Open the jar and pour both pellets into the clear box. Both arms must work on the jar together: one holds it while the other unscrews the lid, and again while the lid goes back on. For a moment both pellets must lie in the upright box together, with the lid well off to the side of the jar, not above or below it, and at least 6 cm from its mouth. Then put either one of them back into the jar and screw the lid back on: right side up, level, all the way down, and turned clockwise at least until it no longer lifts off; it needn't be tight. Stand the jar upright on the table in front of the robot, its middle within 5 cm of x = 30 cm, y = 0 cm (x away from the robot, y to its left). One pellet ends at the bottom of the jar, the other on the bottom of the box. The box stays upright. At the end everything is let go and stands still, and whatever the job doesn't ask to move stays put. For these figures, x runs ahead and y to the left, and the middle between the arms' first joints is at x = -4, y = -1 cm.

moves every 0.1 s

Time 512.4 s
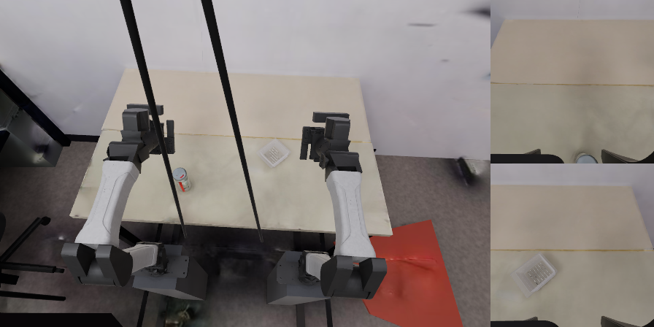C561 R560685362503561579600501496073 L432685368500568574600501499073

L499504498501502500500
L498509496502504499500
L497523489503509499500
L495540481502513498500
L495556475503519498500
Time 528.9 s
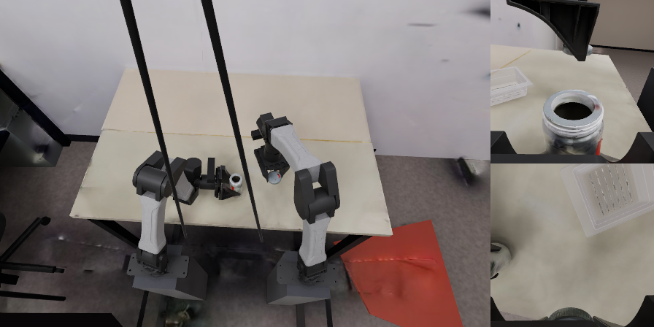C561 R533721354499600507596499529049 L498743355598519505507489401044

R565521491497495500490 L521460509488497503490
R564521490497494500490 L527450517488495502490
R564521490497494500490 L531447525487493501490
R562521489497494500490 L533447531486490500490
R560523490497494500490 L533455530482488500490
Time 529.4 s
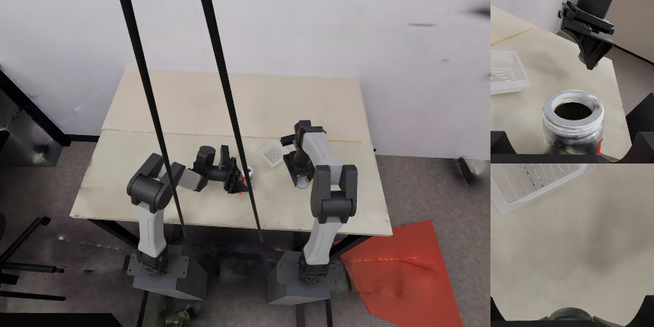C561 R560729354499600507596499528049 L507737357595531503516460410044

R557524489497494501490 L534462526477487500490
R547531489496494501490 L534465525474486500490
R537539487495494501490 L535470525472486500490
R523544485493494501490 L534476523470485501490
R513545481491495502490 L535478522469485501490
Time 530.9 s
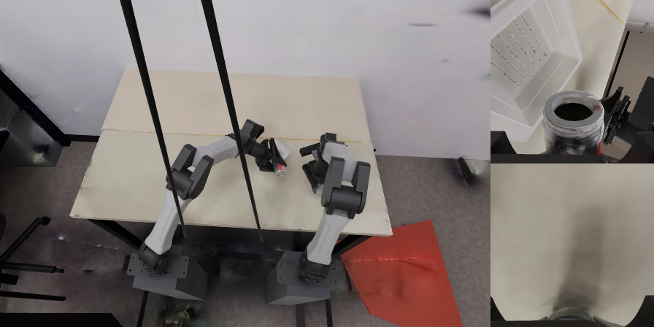C561 R579745355500600509594497533049 L539730369583555492556419520044

R498513484494500502490 L515476509495496497490
R498513484494500502490 L512477508500498496490
R498513484494500502490 L510478507502499495490
R498511487494500502490 L510479506503499495490
R498507492496499501490 L509479506504500495490
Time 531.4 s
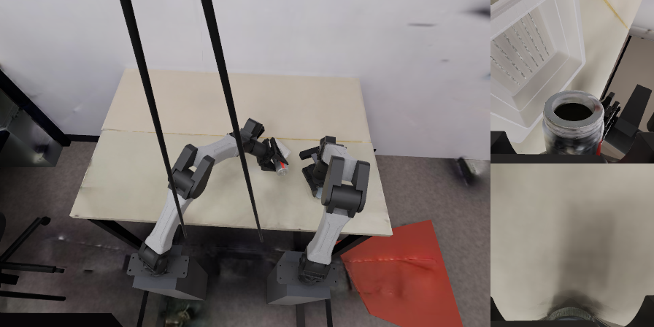C561 R579748352499600505594500533049 L540730369583556491556421527044

R498503496 L509479506504500495490
R498501497 L509479506505500495490
R498501497 L509479506505500495490
R498501497 L509479506505500495490
R498501497 L509479506505500495490
R498501497 L509479506505500495490
R499501497 L509479506505500495490
R499501497 L509479506505500495490
R499501497 L508481504504501496490
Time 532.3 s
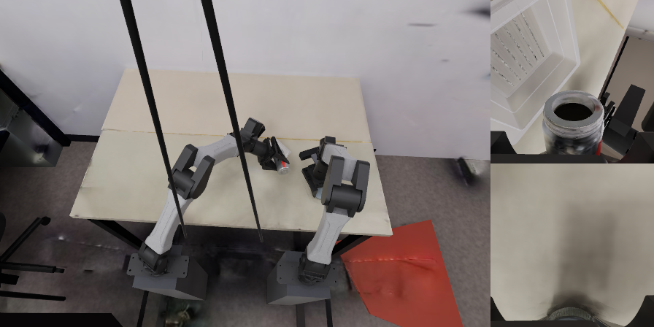C561 R579748352498600505594500533049 L542728370584554492554420526044

R499501497 L506483503503501497490
R499501497 L503488502503501498490
R499501497 L501492501
R500501497 L500493500
R500501497 L500493500
R500501498 L500493500
R500501498 L500493501
R500501498 L500493500
R500501498 L500493500
R500501498 L500493500
R500501498 L500493500
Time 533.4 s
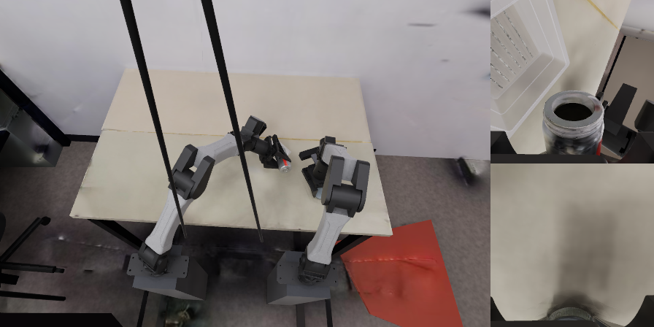C561 R579748352498600505594500533049 L543726371584553493553419525044

R499501498500500500520 L501493501498499499490
R499501498500500500520 L502492501496497499490
R500501497499500500519 L503491501490494499490
R495502496499501503500 L505491502485491499490
R494499496499501503500 L506490503483490499490
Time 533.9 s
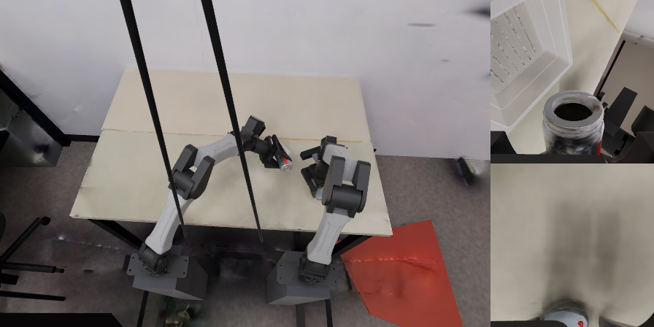C561 R581748352501600506594497534068 L544725371585553493552422536044

R494497496498501503500 L506489504482489499490
R495489496499501503500 L507489505483490499490
R497481501 L507490506483490499490
R502472512503501501500 L507490507485491499490
R506463521506501500500 L506494506486492500490
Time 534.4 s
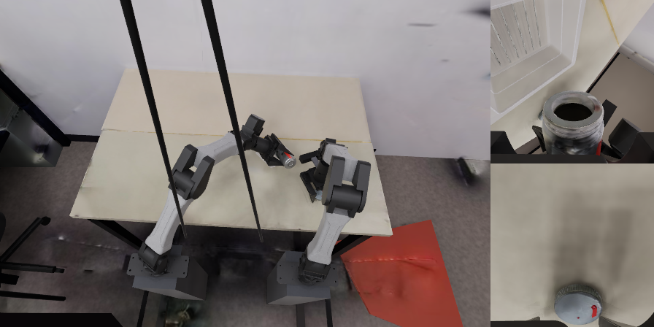C561 R578745346496600496594505534068 L546721373586551494546430555044

R510457536510501499500 L506496506487493500490
R513456542511501498500 L505499505486493501490
R514460540511500499462 L505502506486493501490
R513467537510500499462 L505505506485493501490
R509476529508500500478 L505506507484493502490
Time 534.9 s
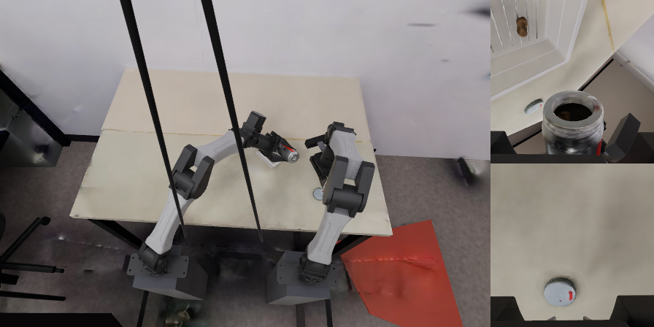C561 R582733356497600502594502534027 L548716375586550494540438568044

R506482524508500501500 L505505508483492502490
R504485520509500502506 L505502509483492501490
R503485519510500502500 L506501509483491501490
R502484520511500502500 L505500510479493501490
R502482520512500502500 L504501511476495501490
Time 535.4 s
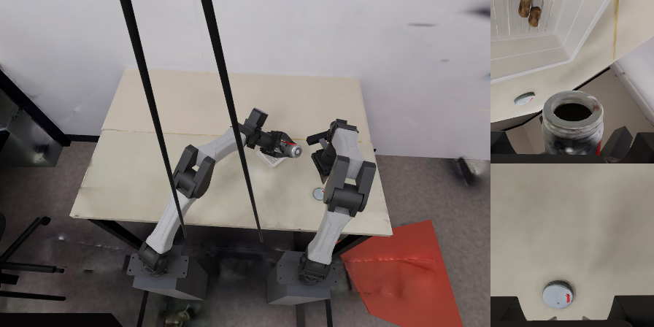C561 R582732358494600505594504535029 L551713379586551493534454582044

R502479522513500502500 L503501511475497501490
R503477521514500502500 L500501511476499500490
R503475522515500502500 L499501507483500498490
R503473522515500502500 L498502505491501497490
R502472521515500501500 L493505500502504497490
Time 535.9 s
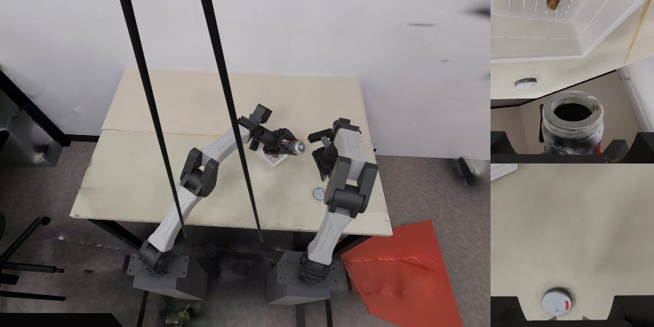C561 R582731361490599511593506535029 L553711380585549483535472590044

R502472521515500501500 L490508496512506497490
R502472521515500501500 L486511489526511496490
R502473519515500501500 L481510480536514497490
R503473519515500501500 L480498478545516495490
R502473517514500502500 L481487479551517494490
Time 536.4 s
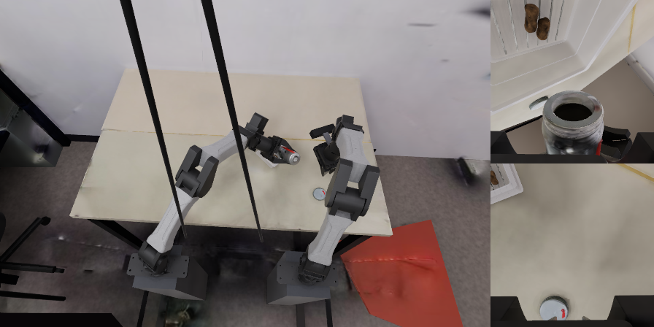C561 R582729365487597520593504536029 L549720374586549486544442569044

R496476516513500502500 L479486482553518495490
R490478517512501502500 L475492485554518497490
R477480519511503501500 L466498494557518501490
R466481522511505501500 L458500501560517503490
R452483524510507501500 L452499509564517504490
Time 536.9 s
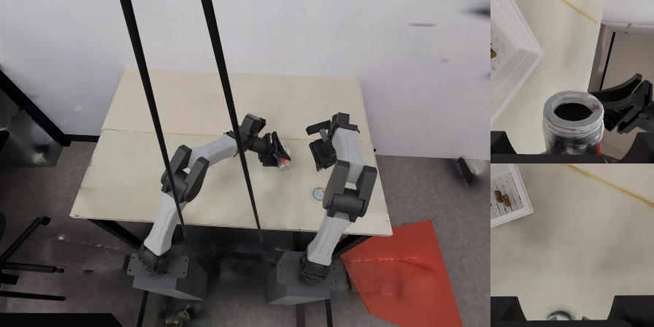C561 R575728370485595528593503537029 L540719369587548498549413506044

R447484524509510501500 L446496517566515504490
R447484524508512500500 L444496520567515505490
R448486524507514500500 L444498518566515506490
R450488526507515500500 L446505515565515509490
R451489530508515500500 L447511514564514512490
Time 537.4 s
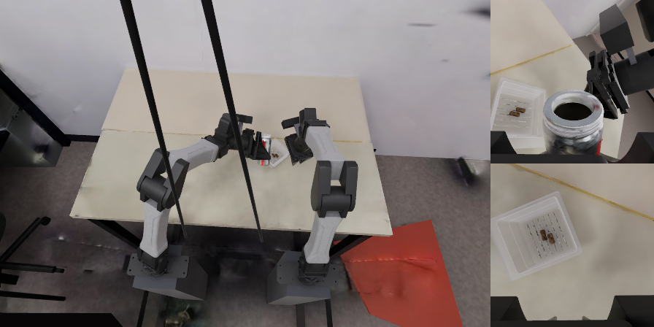C561 R552728376486594532595504531029 L521719377589541518542440432044

R454490532508515499500 L447519513563513516490
R456490532508515499500 L447523514563511518490
R466488529508513500500 L446525515564510519490
R474487527508512500500 L446526514563509520490
R487485522507510500500 L446526513561508521490
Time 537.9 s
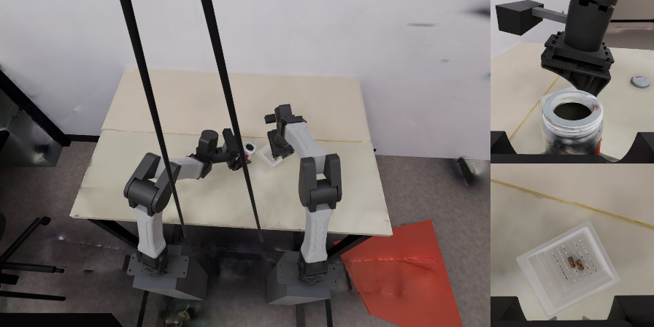C561 R536730382490593534597503522029 L504727384588531536532516407044

R494485520507508500500 L448525512560508521490
R497485517507506500500 L457523509548506518490
R498486515506504500500 L466528503534505516490
R498486515506503500500 L479526496518504512490
R498486515506503500500 L488516494509504508490
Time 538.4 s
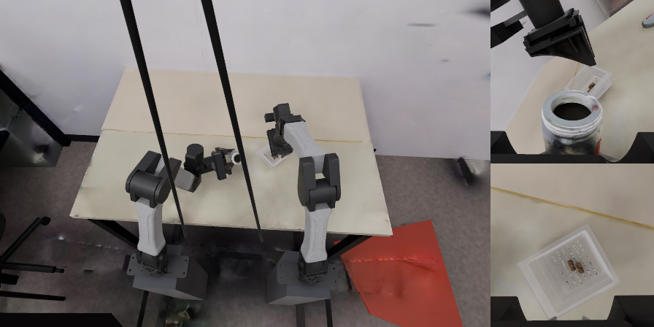C561 R536730383491593535598502519029 L492731389586522546521566428044

R498486515506503500500 L492509495504503504490
R498486515506503500500 L493508495502502502490
R497486515506503500500 L493509495
R498486515506503500500 L492510495
R498488512505503500500 L492511495
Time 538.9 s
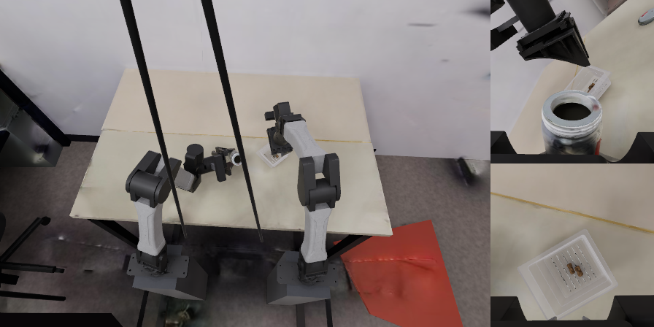C561 R536729384491593537598502519029 L492730390587521545519569431044

R498490510505502500500 L492511495
R498490510505502500500 L492511495
R498490510504502500500 L492511495
R498491509504502500500 L492511495
R498490510504502500500 L492512495
R498491510504502500500 L493510495
R498491510504502500500 L496507496
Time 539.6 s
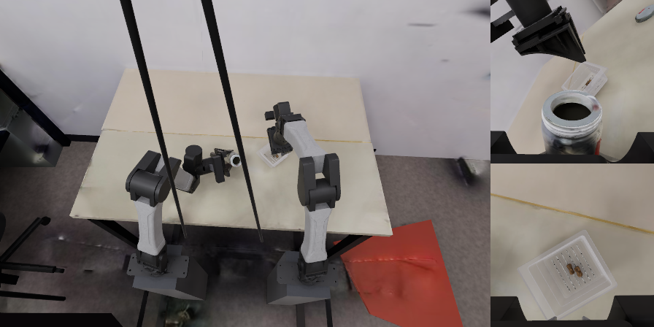C561 R536729384491592537598502518029 L491732389587523545518569430044

R498491509504502500500 L498503497
R498491509504502500500 L498503498
R498491509504502500500 L498503498
R498491509504502500500 L498503498
R498491509504502500500 L498503498
R498492508504501500500 L498503498
R498494506 L498503498
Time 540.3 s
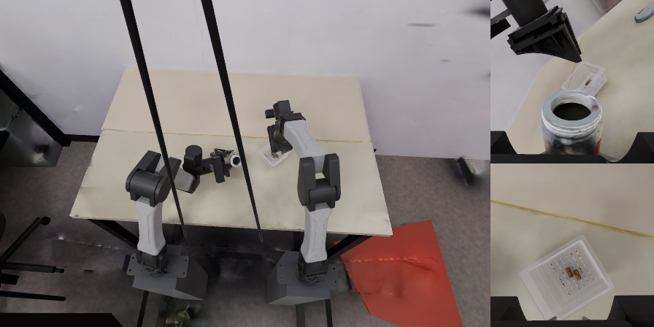C561 R536727386492592539599501517029 L491732389587523544518569430044

R498497503 L498503498
R499497502 L498503498
R499497502 L498503498
R499497502 L498502499
R499497502 L499502499
R499497502
R499497502
R499497502
R499497502
R499497501
R499498503502495500494
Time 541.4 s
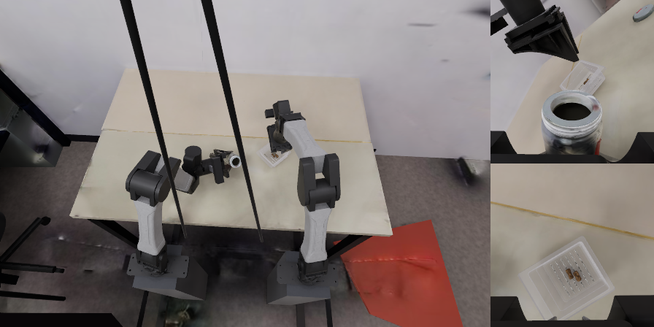C561 R536727386492591540599501517027 L490733388587523544518569430044

R498499506503490500494
R497501510505477500500
R496504512506466500500
R495508513506457500500
R495511513506452500500
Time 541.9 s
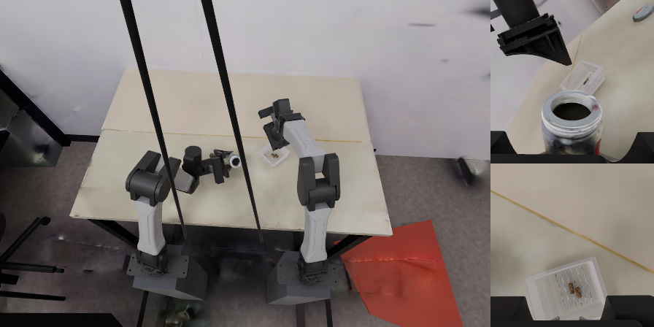C561 R534727392480588544589497546023 L490733388587523544518569430044

R496518512505455501500
R496520513504460502500
R495526510502471503500
R493530507500480504500
R495527503498488504500
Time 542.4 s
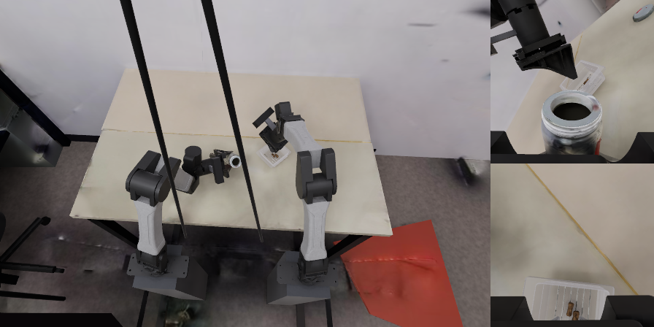C561 R533736397464587535566497575023 L490733388587523544518569430044

R497522501497493504500
R499512502499495503500
R500505503500497503500
R501501503501497503500
R501501502500498502500
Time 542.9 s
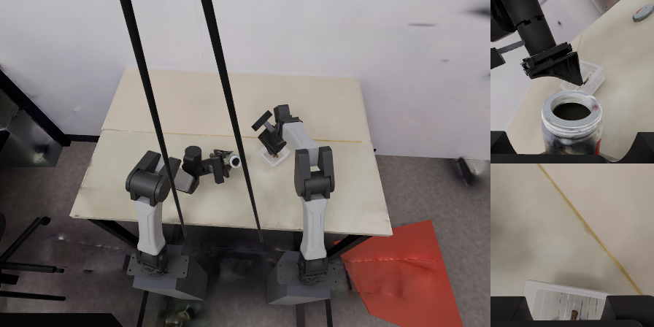C561 R532740397462587533564499577023 L490733388587523544518569430044

R502502501500498502500
R502502501
R502503500
R502503500
R502503500
R502503500
R502503500
R502503500
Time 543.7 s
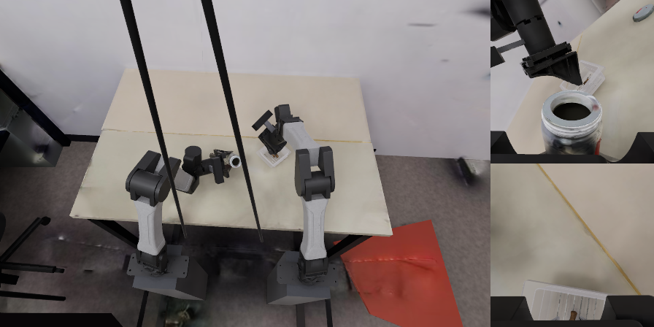C561 R532740397461586533563499577023 L490733388587523544518569430044

R502503500
R501503499
hold
hold
hold
R499504500
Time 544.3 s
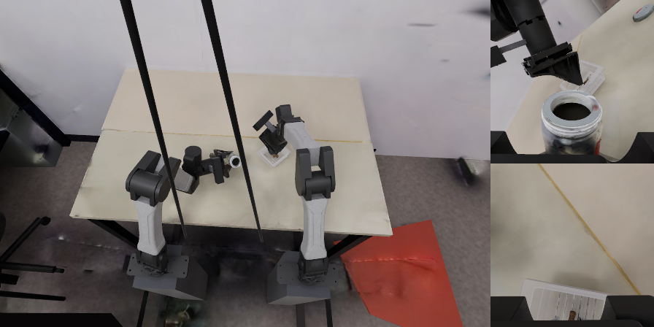C561 R532741397460586533562500578023 L490733388587523544518569430044

R498506502500500501500
R498507501
R498508500
R499508499
R499507499498500500500
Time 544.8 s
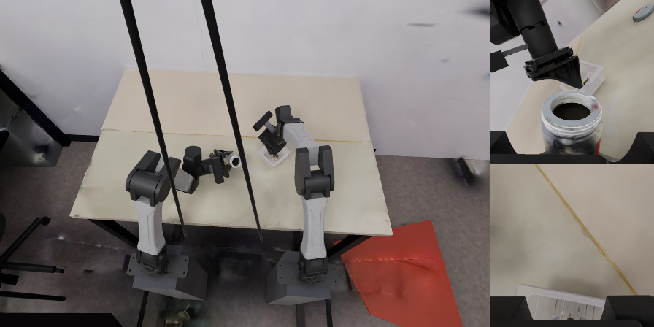C561 R532743399459585533562499578023 L490733388587523544518569430044

R500509496
R500510496497500500500
R500507496
R500508496497500500500
R501509495497500499500
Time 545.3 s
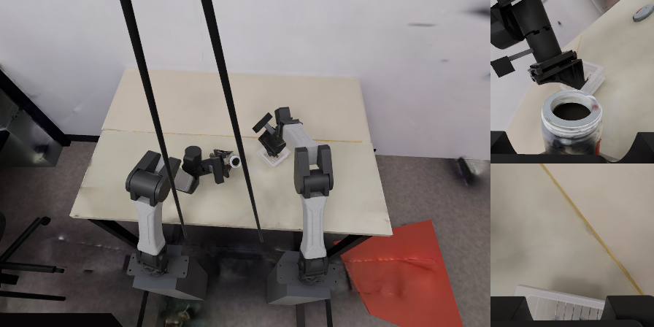C561 R531746398459586531562501578023 L490733388587523544518569430044

R501507496
R501507496
R501508496497500499500
R501508496
R501509495497500499500
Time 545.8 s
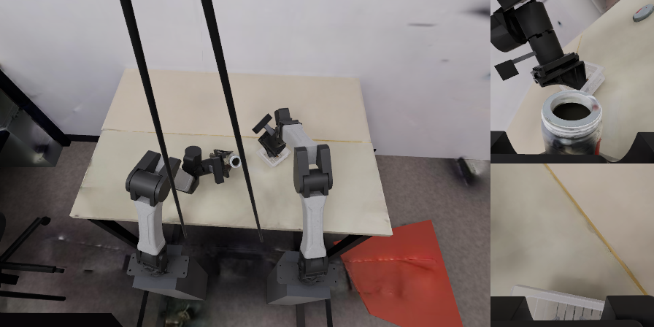C561 R531747398459586530562502578023 L490733388587523544518569430044

R501512494496500499500
R501513493496500499500
R500500500500500500500
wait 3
R500501500500500500477
R500501500500500500477
R500501499499500500491
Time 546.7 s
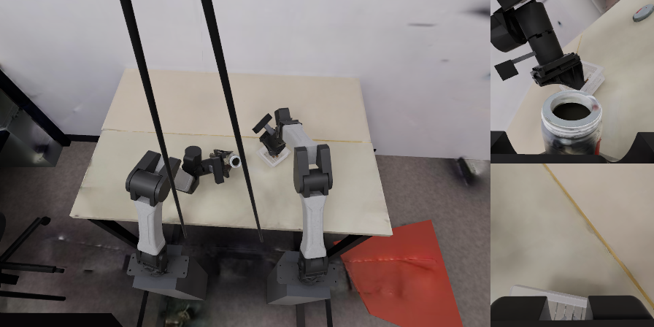C561 R531747398459586530562502579006 L490733388587523544518569430044

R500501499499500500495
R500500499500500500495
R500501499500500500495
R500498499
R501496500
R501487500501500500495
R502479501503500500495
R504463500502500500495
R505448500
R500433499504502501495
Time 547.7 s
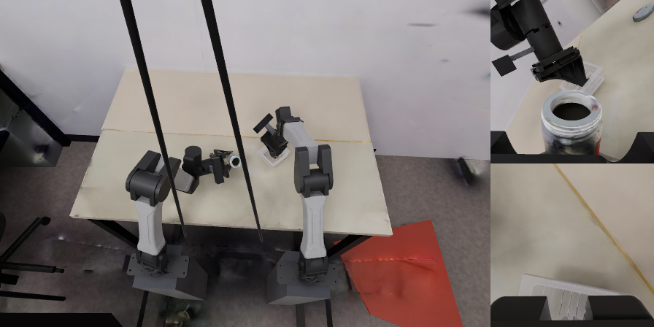C561 R533744395460588525562506578003 L490733388587523544518569430044

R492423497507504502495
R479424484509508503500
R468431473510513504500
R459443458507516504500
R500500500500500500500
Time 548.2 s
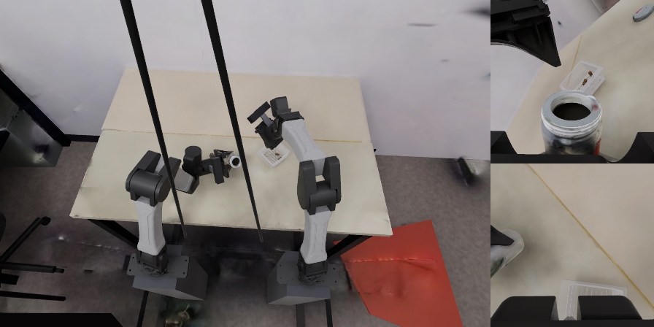C561 R523720390457582538566500575000 L490733388587523544518569430044

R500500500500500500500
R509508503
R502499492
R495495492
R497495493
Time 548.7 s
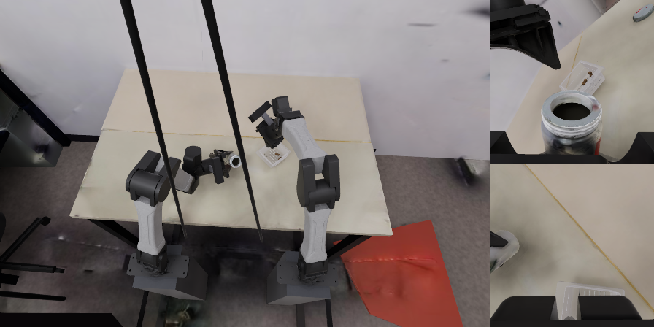C561 R525722392457582537567501574000 L490733388587523544518569430044

R497495493
R498495492
R500496492500503499500
R501496491499507498500
R506499489496516497526
R511499489495524496526
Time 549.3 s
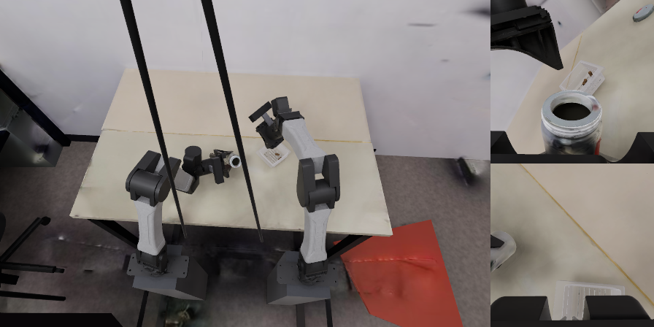C561 R526723391460583538572502570016 L490733388587523544518569430044

R516501487493533495520
R519502487491540494500
R520501487492541494500
R519501487492539494500
R515500489494531494500
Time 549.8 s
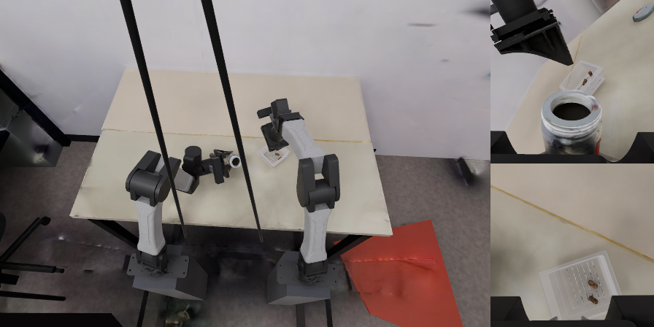C561 R532726388482590541594503535027 L490733388587523544518569430044

R512500491496525495500
R507498496498516496500
R504498497499511497500
R502497498500507498500
R501497499500505498500
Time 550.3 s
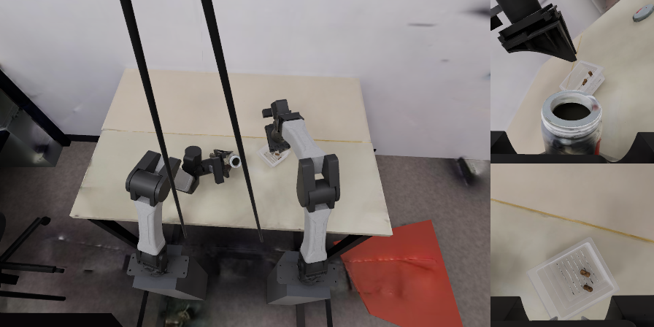C561 R534726386490591540598502521027 L490733388587523544518569430044

R501497498500504498500
R501497499500503498500
R501497499500503498500
R500497499500503498500
R500497499500503498500
R500497499500503498500
R500497499
R500497499
R500498499
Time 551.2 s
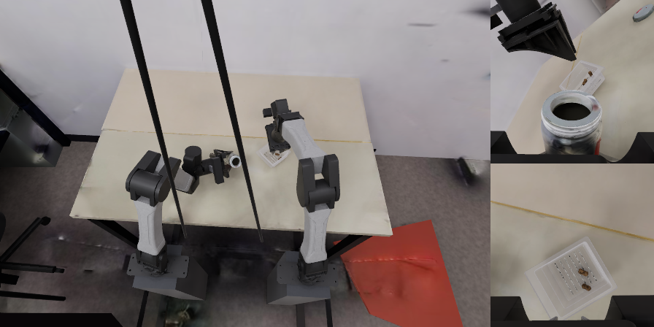C561 R534725386492591540598501518027 L490733388587523544518569430044

R499499499
hold
hold
hold
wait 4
R500500501500495499495
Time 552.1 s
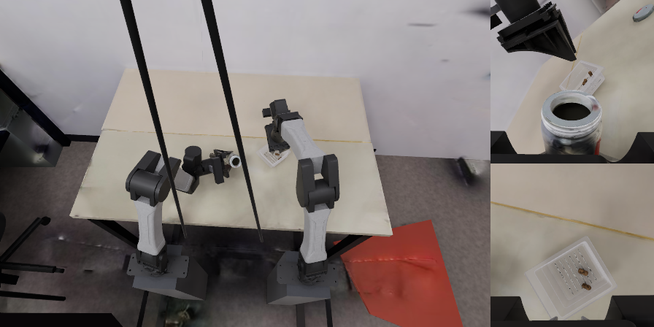C561 R534725386493591540598500517024 L490733388587523544518569430044

R501500502499490498495
R501502507498478494500
R500505512497468492500
R500508514496459490500
R500509514496454489500
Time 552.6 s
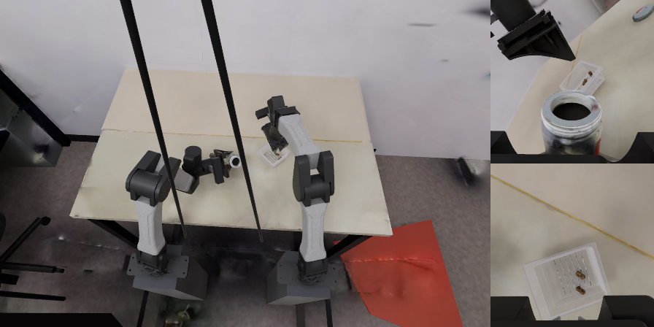C561 R535726388492594533590492544020 L490733388587523544518569430044

R499508515496451490500
R498507516496450490500
R498512516496457492500
R498518514496463494500
R498526510496475496500
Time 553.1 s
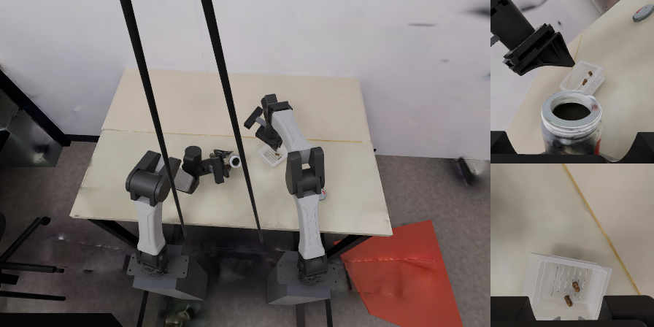C561 R536730394491597520556488582020 L490733388587523544518569430044

R498531506495483498500
R498527504496490500500
R497521504497493501500
R496511505499495502500
R496506505501496503500
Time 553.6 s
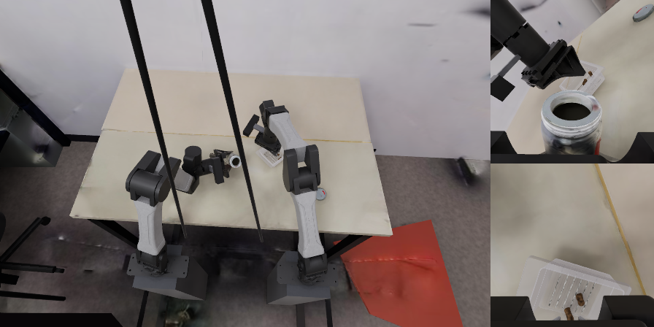C561 R537738394492599514549492587020 L490733388587523544518569430044

R496503505501497503500
R496503503501497503500
R496503502500497502500
R496503502500497502500
R496503502500497502500
R496503502500497502500
R497503502500497502500
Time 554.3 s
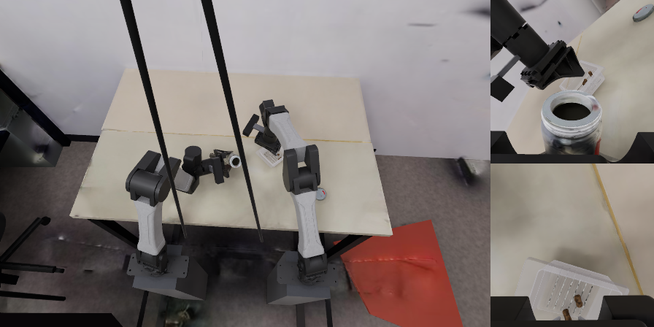C561 R537738395492599514548491587020 L490733388587523544518569430044

R497503502500498502500
R497503502
R497503502
R498503502
R498502502
R498502502
R498502502
R498502502
R498502502
R498502502
R498502502
R498502502
R498502502
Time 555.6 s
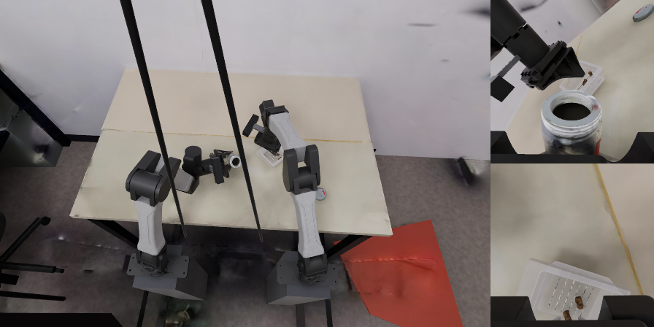C561 R536738395491599514547492588020 L490733388587523544518569430044

R498502502
R498502502
R498501502
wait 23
R502501502501500499500
R504501505502500498500
